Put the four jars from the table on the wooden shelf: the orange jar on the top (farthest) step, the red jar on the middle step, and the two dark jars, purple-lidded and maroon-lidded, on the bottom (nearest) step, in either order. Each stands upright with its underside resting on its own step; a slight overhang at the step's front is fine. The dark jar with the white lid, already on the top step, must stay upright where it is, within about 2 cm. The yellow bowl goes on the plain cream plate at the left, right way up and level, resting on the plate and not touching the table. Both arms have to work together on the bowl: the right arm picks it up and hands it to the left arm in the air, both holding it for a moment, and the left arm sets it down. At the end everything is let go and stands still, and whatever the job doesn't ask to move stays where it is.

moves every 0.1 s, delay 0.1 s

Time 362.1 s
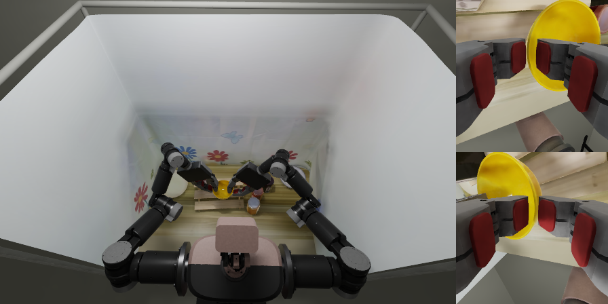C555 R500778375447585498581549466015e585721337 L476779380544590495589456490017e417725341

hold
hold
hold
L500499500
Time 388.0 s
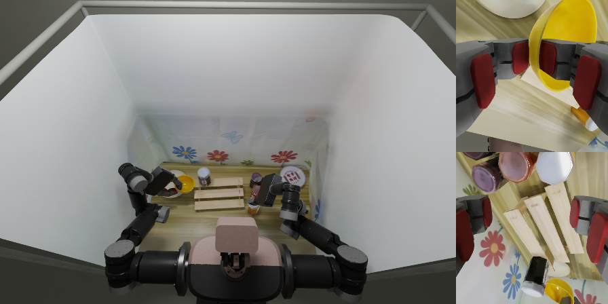C555 R531770372480591537453524415105e574733330 L422782383527593523571465561015e398741336

R509518509497535507500 L491525525500470500500
R508521508497535507500 L492529523499469500500
R508523508497535507500e502509497 L493530523499469500500
R509524508497534508500e504508498 L491530523500470501500
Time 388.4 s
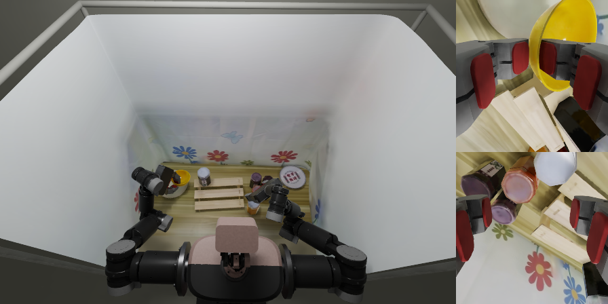C555 R535778376491591540413513452106e571737327 L418792395514593533534464587015e402749331

R511523510498534507500 L491531521500471500500e521514488
R508521508498531506500 L485530515504475500500e517521481
R506518506497526505500 L480531507506480501500
R505513504498519504500e501500501 L477529500507486502500
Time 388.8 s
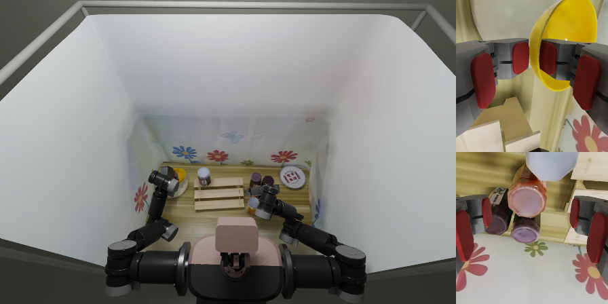C555 R539788380502592539400503499106e571740325 L412805403499592540496460592015e408757324

R503508503499512503500e505499503 L477525495508491502500
R502503502500505501500 L482518493507494501500
L487512494505497501500
L494507497
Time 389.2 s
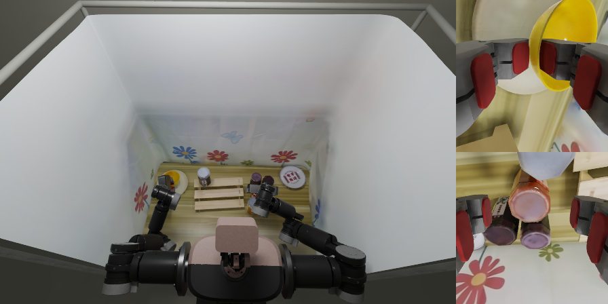C555 R540790381504593537401499514106e571740325 L404814402492587549485450586015e406768311

L498502499e504501497
Le505500500
hold
hold
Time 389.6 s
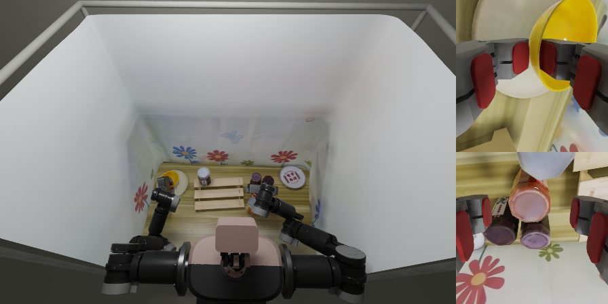C555 R540790381504593537401499514106e571740325 L403814402491586550484449585015e406769309

hold
R501506502 L500503500
R502512504 L501506499501500501500
R503522507 L501509499
R504530510500501500500 L501511499501500501500
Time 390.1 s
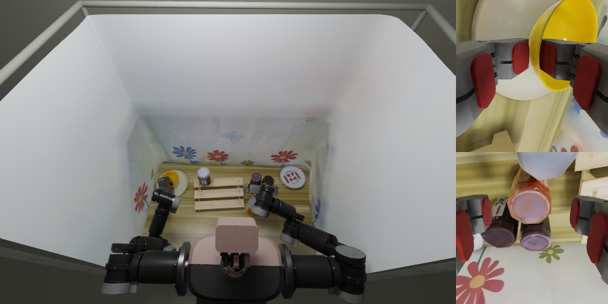C555 R540794382504593538401498514106e573742325 L403816402490586551485448584015e406770307

R505532510 L501511499
R504529510 L501511498501500500500
R503520507500500500482 L500507499e505503491
R502512504500500500482 L500504499e507501496
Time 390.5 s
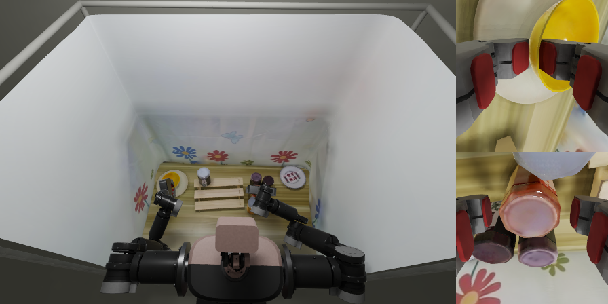C555 R541806387504593538401498515097e577747324 L404820402490585552485447583015e406772303

R501505501500500500460
R501501500500500500460
R500500500500500500460
R500500500500500500460
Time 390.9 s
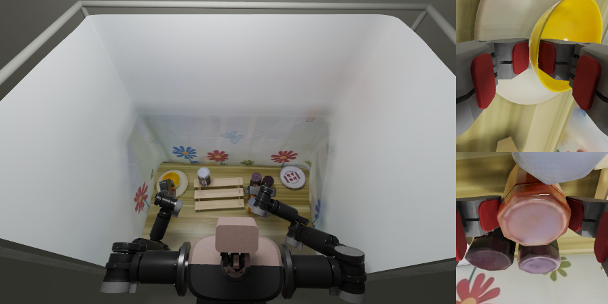C555 R541809387504593537401498515056e579749323 L404821402490584553485447583015e407772302

R500500500500500500460
R500500501500500500460
hold
R500494500
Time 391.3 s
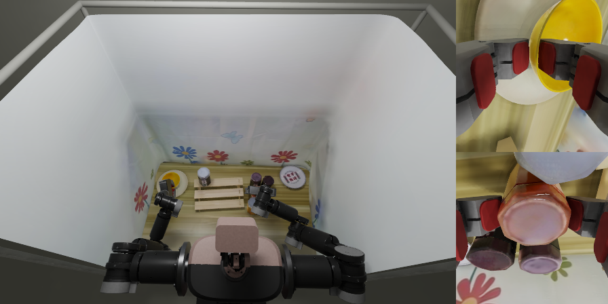C555 R542809387504593537401498515056e579748324 L404821402490584553485447583015e408772302

R500488500
R500481501
R499477500
R499481500
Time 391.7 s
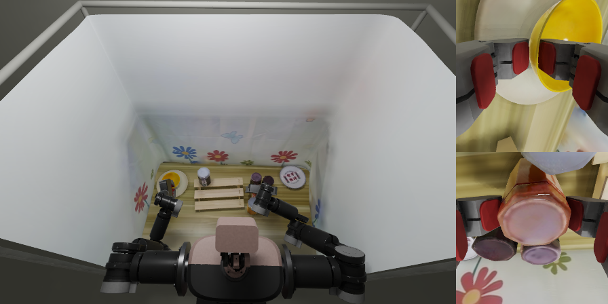C555 R542803387504593537401499515056e577746325 L404821402490584553485447583015e408772302

R500485501
R499492501
R499498500
hold
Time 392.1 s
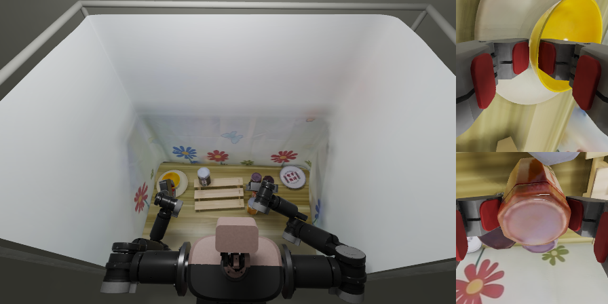C555 R542798387504593538401498515056e576742326 L404821402490584553485447583015e408772302

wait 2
R500492501500496500490 L500500500500500500517
R501483501500492500490 L500500500500500500517
R502467503501483501490 L500496497500500500506
R503456504501476501490 L501493495
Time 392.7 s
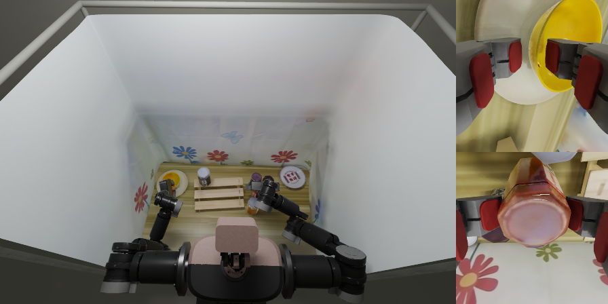C555 R541792387500593538400498504057e577740328 L403820401490585552485447583032e408772302

R497449504502472502490 L502486492500500500540
R491449501501469502490 L503480489500500500540
R477463496502471501490e515469514 L504478489500500500540
R463478490501473501490e509476509 L504478488500500500539e515495506
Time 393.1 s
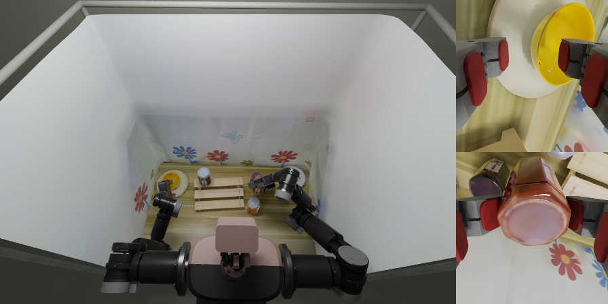C555 R539772388482592535408497461057e583729334 L404814397489585552485447584078e410772303

R453493486501475501490 L503484492501500500519e513496504
R441503482501477502490 L503489495
R441510482500475501490 L501495497
R444512486500474501490e493485501
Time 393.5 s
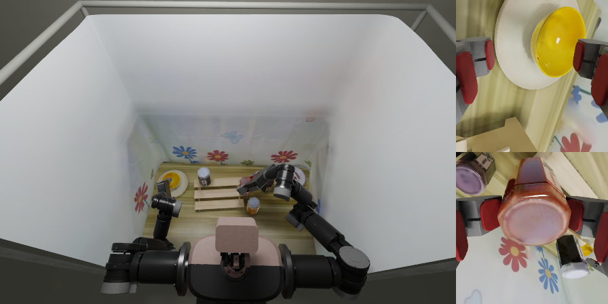C555 R517770382468591527430496429057e582723336 L405808394489585552485447583106e414770305

R451516492499474501490e497482503
R458518498500473501490
R470519501500479501490
R481520502499485500490
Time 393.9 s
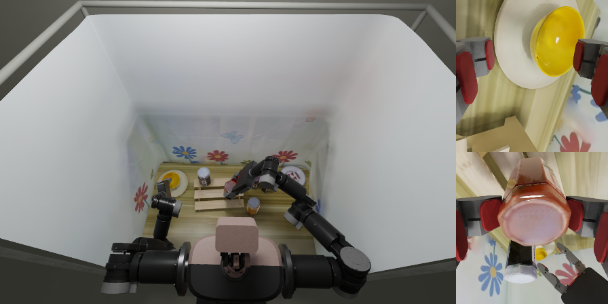C555 R496777380458590512464496407057e579717336 L405808394489585552485447583106e414770305

R490515502499492500490e497485501
R498511501e505493503
R502506502
R501502500
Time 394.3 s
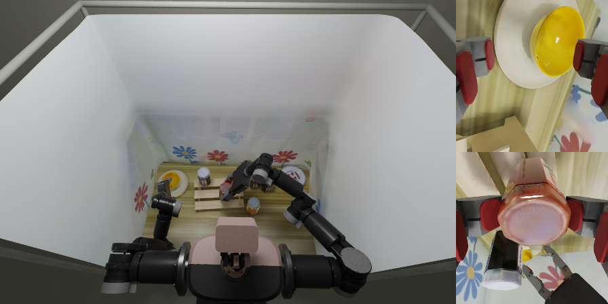C555 R491783380456590506475495403057e577712336 L405808394489585552485447583106e414770305

hold
hold
R500502502500500499490
R500504505
R499507507500500498490
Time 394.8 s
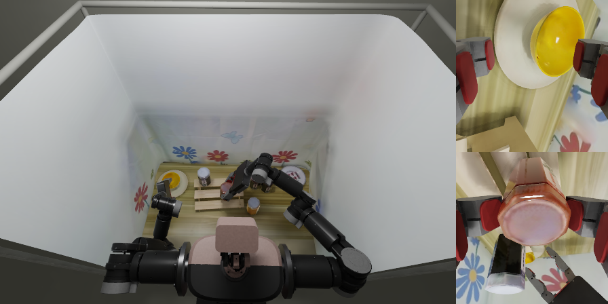C555 R492784381457590507474495404057e577712336 L405808394489585552485447583106e414770305

R499509508
R500510506500500498490
R500509505e491484496
R499506503e495488498
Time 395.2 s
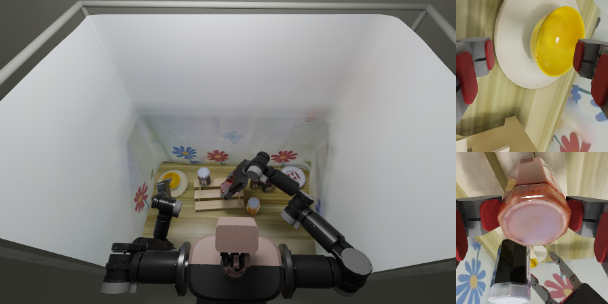C555 R491787384459591506474495403057e573708335 L405808394489585552485447583106e414770305

R501504501e496495498
Re496497498
Re495497498
Re494497497
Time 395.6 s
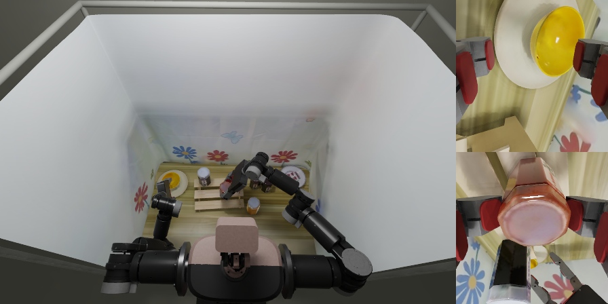C555 R491788384459591506475496403057e573706335 L405808394489585552485447583106e414770305

Re494497497
R499500499500500499540e495495498
R500499500500500499540e495495498
R500499500500499500540
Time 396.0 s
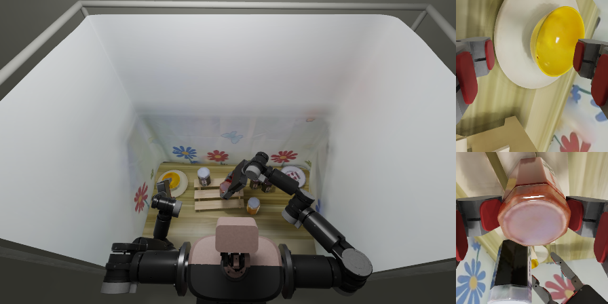C555 R491788385460591507474496403072e573706335 L405808394489585552485447583106e414770305

R500500500500500500519
R502496500500500500518
R504491500500500500506
R508483499
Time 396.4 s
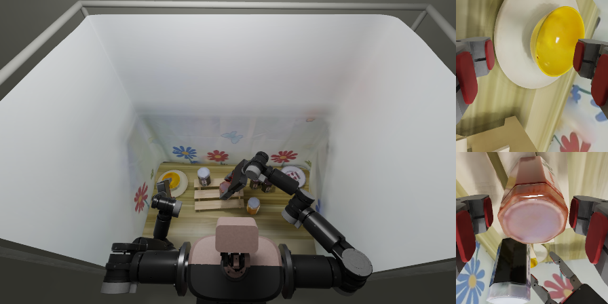C555 R491787384460591507475496403105e573705335 L405808394489585552485447583106e414770305

R511476499
R518471498
R524468495
R527472495
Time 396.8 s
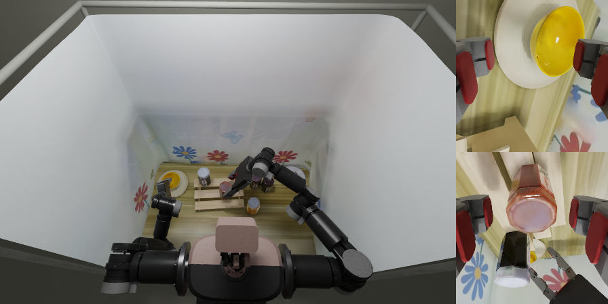C555 R497777383460591506475496403105e579703337 L405808394489585552485447583106e414770305

R527476494
R519482495
R514489498
R508495499
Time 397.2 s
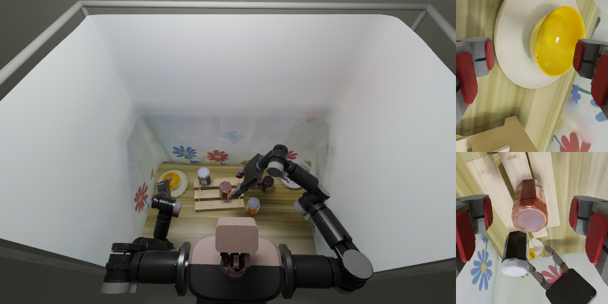C555 R507768380460591507475496403105e588702339 L405808394489585552485447583106e414770305

R501498500
hold
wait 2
R499500499500499500500e499501500
R500501495500495502500e500509500
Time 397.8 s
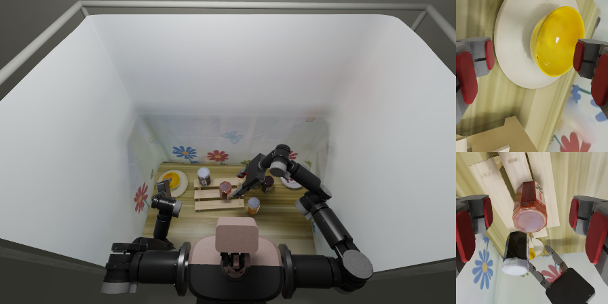C555 R509767379460591507475496403105e590703339 L405808394489585552485447583106e414770305

R501502491499492504500e503520501
R502503488499490506500e504529500
R506505489500489508500e506538498
R512507492501489510500e507545495
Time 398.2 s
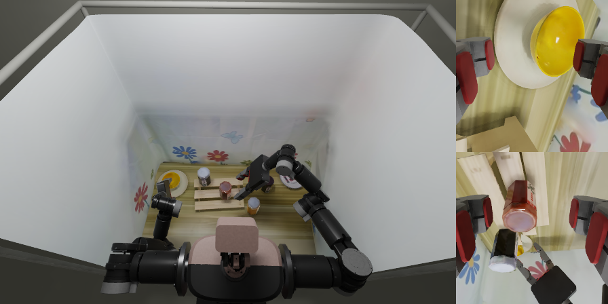C555 R510768375453588501488495401105e591712338 L405808394489585552485447583106e414770305

R520511495502491511500e507548491
R527518498502495510500e507549487
R534524498501498509500e505548482
R540529497501501508500e504545479
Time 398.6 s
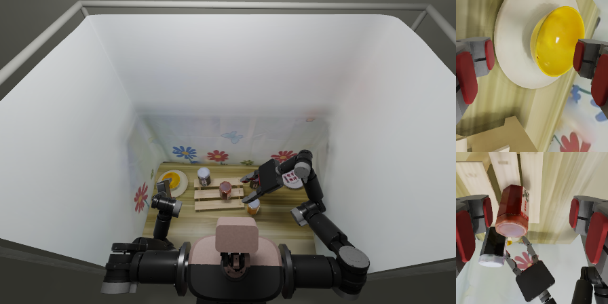C555 R520774373441581498501498400106e594732334 L405808394489585552485447583106e414770305

R542532495500503506500e503540477
R541534491500504503500e503533478
R535531488499504502500e502527480
R528525488498503501500e501520484
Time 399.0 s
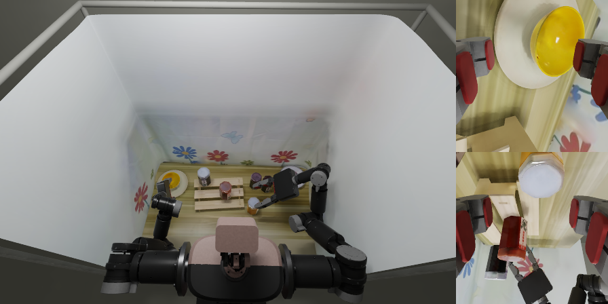C555 R538788370436577501497499400106e595747325 L405808394489585552485447583106e414770305

R516515491e500511491
R506505496e499505496
hold
hold
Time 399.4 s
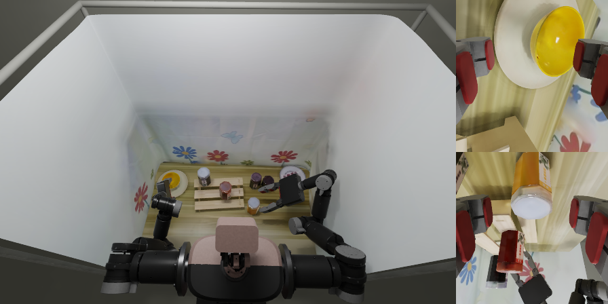C555 R544793367436576502495498400106e595752322 L405808394489585552485447583106e414770305

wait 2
R497506500
R495511500500501500500
R489520499
R482526499
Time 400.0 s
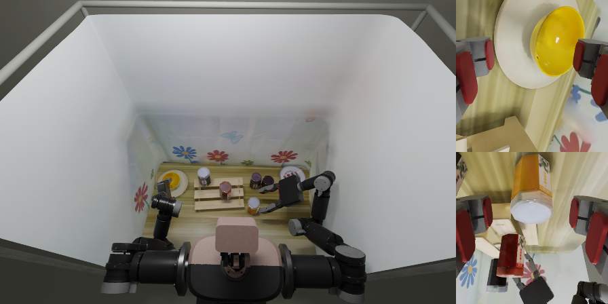C555 R543797368436577503494498400106e595754320 L405808394489585552485447583106e414770305

R481527498
R482525498
R486517498500500500482
R492509498500500500482
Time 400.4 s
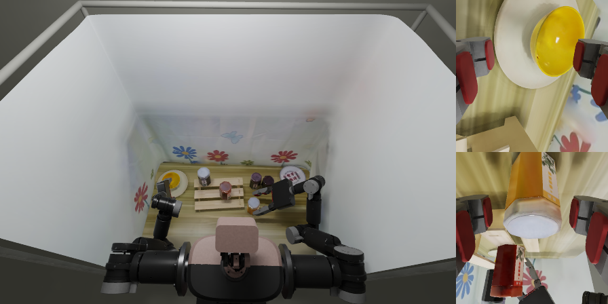C555 R536807368436577503493498400095e592759315 L405808394489585552485447583106e414770305

R497504499500500500460e504503497
R499501500500500500460e505502499
R500501500500500500460
R500500500500500500460
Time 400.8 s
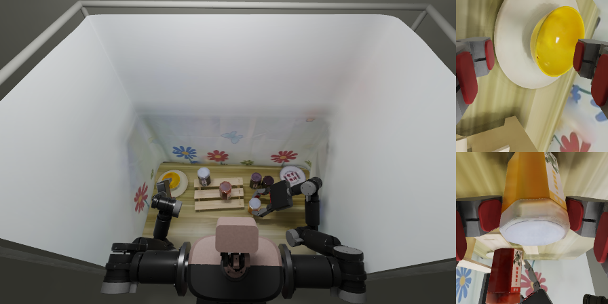C555 R534809367436577503493498400055e592761313 L405808394489585552485447583106e414770305

R500500500500500500460
R499499500500500501460
R500500500
R500494500
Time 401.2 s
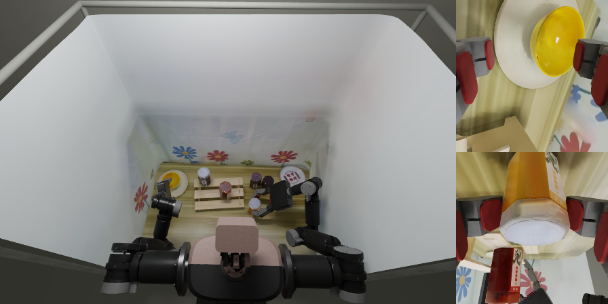C555 R534809367436576502494498400056e592760313 L405808394489585552485447583106e414770305

R500487500
R500482501
R500478500
R499479501
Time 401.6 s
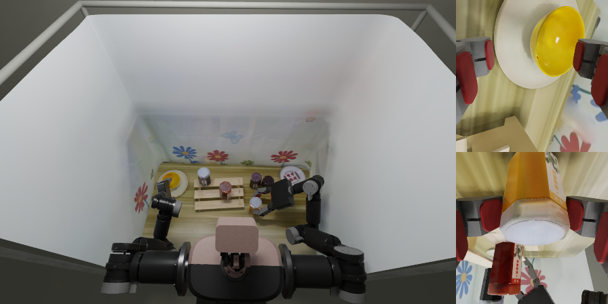C555 R535804367436577502493498400056e592758316 L405808394489585552485447583106e414770305

R499484501
R500492500
R500497501e506500501
Re506501500
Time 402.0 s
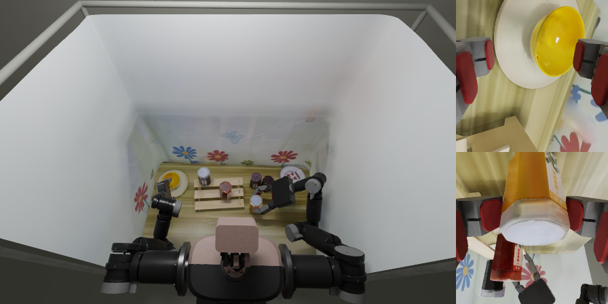C555 R534798367436576503494498400056e591756318 L405808394489585552485447583106e414770305

hold
hold
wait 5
R498494503
R496488506
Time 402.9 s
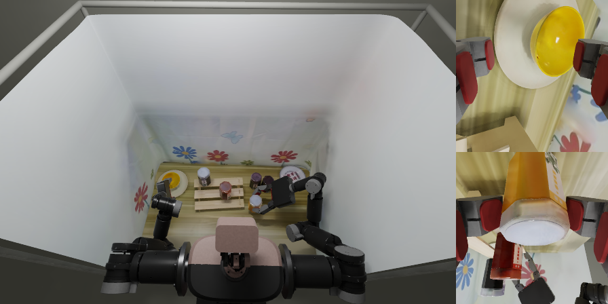C555 R534798367435576502494498400056e592755319 L405808394489585552485447583106e414770305

R491476514500501500490
R488465520
R483458525500501502490
R479454529499502502490e502459525
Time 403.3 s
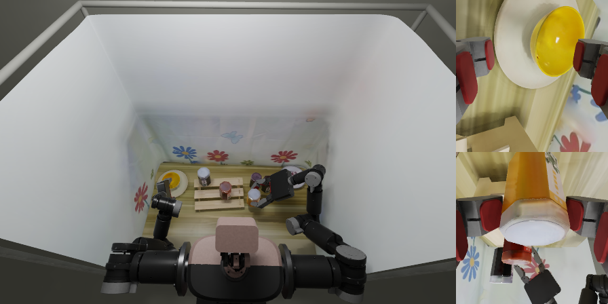C555 R531787374435576503492497400056e591746326 L405808394489585552485447583106e414770305

R473458534500502502490
R470465537500502502490
R470481535499502501490
R469489536500502501490
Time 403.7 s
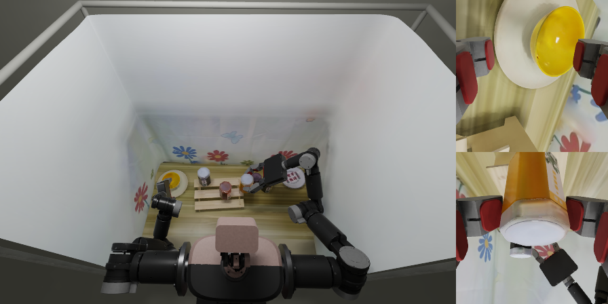C555 R519771390433574505489496401056e591728335 L405808394489585552485447583106e414770305

R477502526
R486509518499501500490
R492508511
R499509502
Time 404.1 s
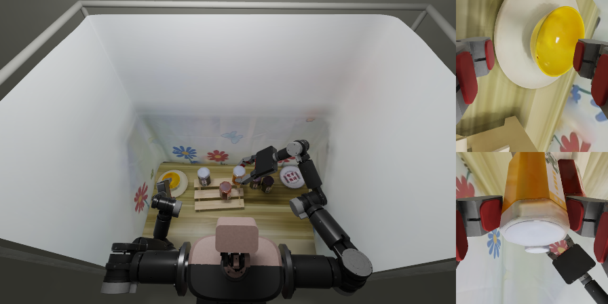C555 R510771401432573506487496401056e589713337 L405808394489585552485447583106e414770305

R500505500
hold
hold
hold
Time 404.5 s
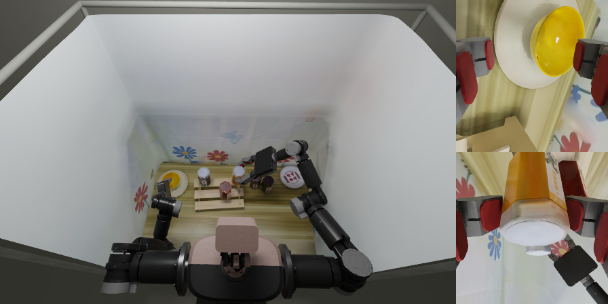C555 R510773401432573506487495401056e589712338 L405808394489585552485447583106e414770305

hold
R500502500
R500505501
R499508501
R499510501
R500510501
